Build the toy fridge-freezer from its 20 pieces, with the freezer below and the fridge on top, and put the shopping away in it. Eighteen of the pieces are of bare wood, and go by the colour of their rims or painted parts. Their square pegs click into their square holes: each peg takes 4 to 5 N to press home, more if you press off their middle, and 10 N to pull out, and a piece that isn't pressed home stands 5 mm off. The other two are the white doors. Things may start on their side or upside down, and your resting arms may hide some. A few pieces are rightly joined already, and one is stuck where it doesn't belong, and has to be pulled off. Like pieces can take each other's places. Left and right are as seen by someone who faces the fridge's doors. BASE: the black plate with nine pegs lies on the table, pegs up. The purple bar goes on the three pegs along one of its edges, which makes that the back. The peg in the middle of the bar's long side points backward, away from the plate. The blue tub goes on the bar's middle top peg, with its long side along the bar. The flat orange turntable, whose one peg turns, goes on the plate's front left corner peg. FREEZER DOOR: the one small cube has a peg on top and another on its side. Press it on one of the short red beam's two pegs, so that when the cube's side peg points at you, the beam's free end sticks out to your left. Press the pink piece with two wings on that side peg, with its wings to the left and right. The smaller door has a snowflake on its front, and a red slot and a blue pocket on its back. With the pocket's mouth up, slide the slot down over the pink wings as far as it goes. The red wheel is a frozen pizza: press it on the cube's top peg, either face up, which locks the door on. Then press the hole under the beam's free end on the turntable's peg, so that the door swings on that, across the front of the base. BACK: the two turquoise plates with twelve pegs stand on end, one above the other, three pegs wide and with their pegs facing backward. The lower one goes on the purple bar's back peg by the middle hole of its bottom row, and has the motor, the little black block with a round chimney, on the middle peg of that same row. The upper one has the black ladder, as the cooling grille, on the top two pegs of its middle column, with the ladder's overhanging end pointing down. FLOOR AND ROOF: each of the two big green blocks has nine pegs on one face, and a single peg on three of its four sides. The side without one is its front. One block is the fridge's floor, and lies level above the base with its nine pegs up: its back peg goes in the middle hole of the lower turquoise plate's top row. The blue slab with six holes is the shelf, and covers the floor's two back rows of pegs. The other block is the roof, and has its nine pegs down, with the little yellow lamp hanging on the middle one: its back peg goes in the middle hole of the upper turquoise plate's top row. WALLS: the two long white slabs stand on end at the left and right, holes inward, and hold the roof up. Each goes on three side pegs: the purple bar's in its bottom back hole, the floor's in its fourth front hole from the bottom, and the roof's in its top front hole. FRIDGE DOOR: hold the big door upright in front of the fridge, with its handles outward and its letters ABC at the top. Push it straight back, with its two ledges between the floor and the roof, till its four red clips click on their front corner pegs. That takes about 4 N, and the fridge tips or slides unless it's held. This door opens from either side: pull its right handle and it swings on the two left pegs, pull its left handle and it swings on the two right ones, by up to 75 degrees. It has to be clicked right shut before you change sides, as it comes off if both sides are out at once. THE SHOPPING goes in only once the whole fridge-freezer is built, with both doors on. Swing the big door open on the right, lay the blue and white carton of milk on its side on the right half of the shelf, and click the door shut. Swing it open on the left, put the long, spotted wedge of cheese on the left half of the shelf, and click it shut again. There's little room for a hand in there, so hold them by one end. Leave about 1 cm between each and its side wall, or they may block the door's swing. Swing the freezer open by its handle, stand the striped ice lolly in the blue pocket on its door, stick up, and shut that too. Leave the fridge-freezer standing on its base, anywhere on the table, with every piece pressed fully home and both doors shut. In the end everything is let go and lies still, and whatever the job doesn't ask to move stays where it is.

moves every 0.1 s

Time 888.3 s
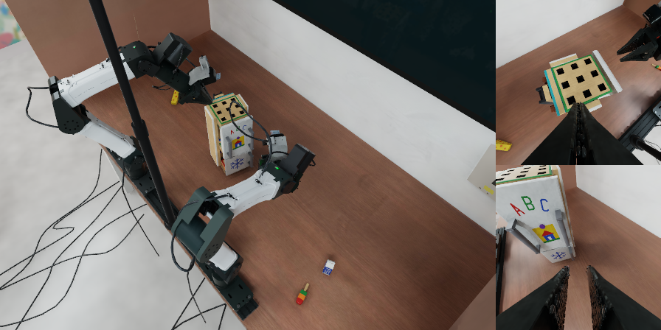C554 R515718419476550583597505525025 L471691450567574503505500400002

R481490522514477497500 L511489505502514511500
R484487520513480497500 L510491505502512508500
R487486517511486498500 L507492504502508503500
R490487515509490498500 L504492503502505500500
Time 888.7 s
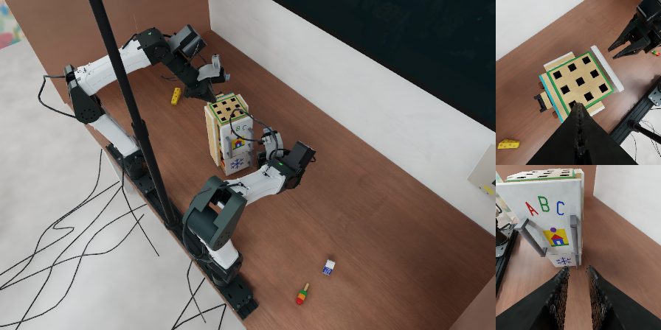C554 R511719424463544582591502541025 L473691451557582496496498400000

R491489512506494499500 L500492501502503498500
R492492511504495500500 L501492501502503498500
R493494510504496500500 L500494501502502498500
R494496510503497501500 L500494501
